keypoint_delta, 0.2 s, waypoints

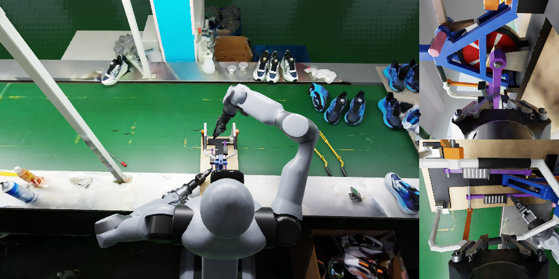R 14 1071 709, -41 89 -21, 4 -21 -98, 23. L -2 1266 601, 74 2 67, 2 100 -5, 12. Camera 1330, -1 84 54, 100 1 0

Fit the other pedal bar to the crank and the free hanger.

R500500500500501505501499496 L506500499500488501500512500
